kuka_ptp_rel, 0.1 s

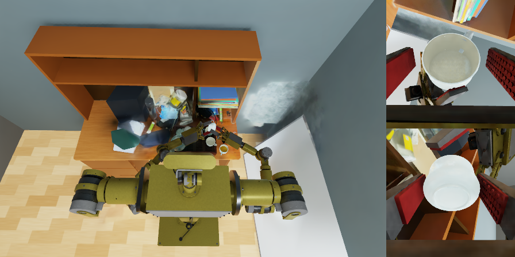R joints -103 92 -90 109 95 -61 -55, 448 -147 232, 47 87 15, -78 33 53, 59. L joints -81 -106 139 -102 -23 26 -67, 458 -132 234, 49 -87 -5, 26 10 96, 81. Camera -143 2 1349, 47 -2 -88, 1 -100 2

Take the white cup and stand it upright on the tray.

R: GRIP(52.5)
L: PTP_REL {A1 -0.79, A2 0.46, A3 0.06, A4 0.40, A5 -0.97, A6 -0.16, A7 0.08}
L: GRIP(52.4)
